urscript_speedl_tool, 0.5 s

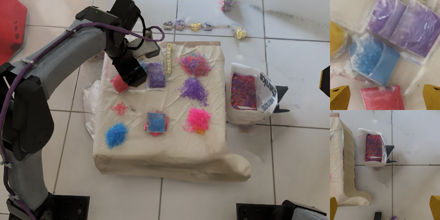R 357 424 194, 3 89 45, 100 0 -6, 93. L -101 665 343, 19 98 6, 49 -4 -87, 71. Camera 716, -1 95 31, 100 1 0

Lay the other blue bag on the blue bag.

speedl(in_tool([0.000, 0.000, 0.000, 0.00, 0.00, 0.00]), a=5) # right
rq_move(0) # right
speedl(in_tool([0.000, 0.000, 0.000, 0.00, 0.01, -0.01]), a=5) # left
rq_move(58) # left
